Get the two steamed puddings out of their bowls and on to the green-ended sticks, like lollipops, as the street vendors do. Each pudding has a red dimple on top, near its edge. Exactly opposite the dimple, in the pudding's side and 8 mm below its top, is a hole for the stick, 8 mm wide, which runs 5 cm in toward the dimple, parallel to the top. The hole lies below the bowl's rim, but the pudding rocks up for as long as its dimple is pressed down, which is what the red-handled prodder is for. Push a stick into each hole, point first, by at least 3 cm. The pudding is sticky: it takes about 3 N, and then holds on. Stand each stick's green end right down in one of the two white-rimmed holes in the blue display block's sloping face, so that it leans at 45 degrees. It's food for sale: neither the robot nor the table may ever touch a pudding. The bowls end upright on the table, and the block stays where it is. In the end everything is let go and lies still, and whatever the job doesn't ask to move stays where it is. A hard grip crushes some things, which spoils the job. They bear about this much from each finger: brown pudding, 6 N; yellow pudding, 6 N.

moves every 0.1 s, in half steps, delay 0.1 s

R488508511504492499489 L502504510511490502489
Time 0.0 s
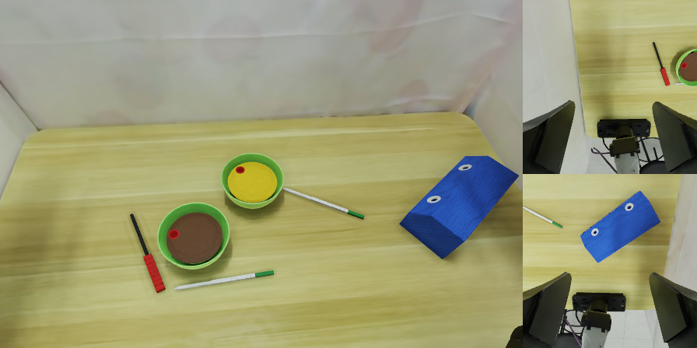C554 R592562329495590544599500510087 L417562312498589546600500506087

R476518522510486498489 L507510519520482506489
R460536524510476498481 L522522513529474508483
R444540524514468499487 L535520508537470510489
R441534522518466498492 L536516506541468509493
R439534521518464500488 L532518505543466506489
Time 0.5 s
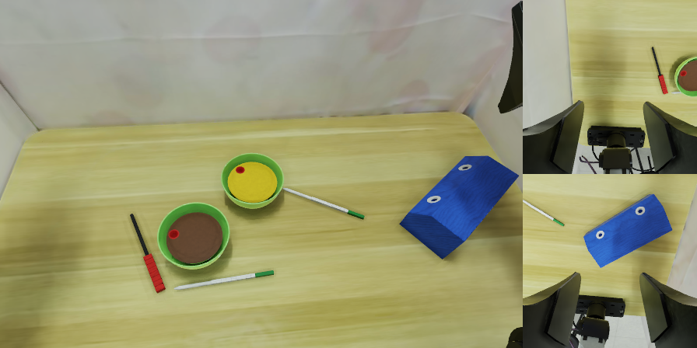C554 R586572331492591540598500520065 L423570311492587549599501513066

R437536521518464500488 L530526505540464505489
R435542520515462501492 L533534502536464504493
R449526518515470503500 L520516508531470503500
R447524519515470503488 L520516508533470502489
R444530517515468503488 L524522505533468502489
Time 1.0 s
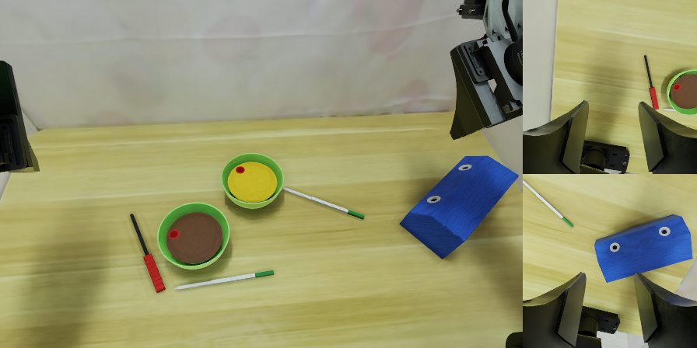C554 R575583332484591539592499539052 L431581307483579559597502526054

R433542512511462504492 L535536494533470502493
R445528511511470504500 L524520498531472501500
R446528515511470504488 L521520501533470498489
R441536518511468504488 L525524502534470498489
R431552514507462503492 L537540493534472498493
